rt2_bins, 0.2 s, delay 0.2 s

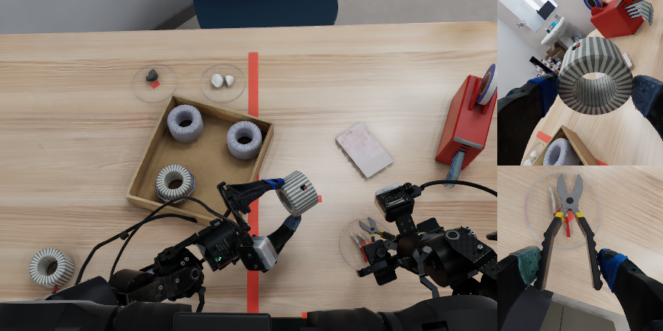R 189 -211 78, 28 13 -95, 40 -92 -1, 48. L 250 -47 137, 57 -82 -2, -60 -40 -70, 62. Camera -1 -11 865, 39 3 -92, 2 -100 -3

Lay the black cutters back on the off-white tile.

0 151 129 125 135 110 124 131 128 128 128 128 128 128 128
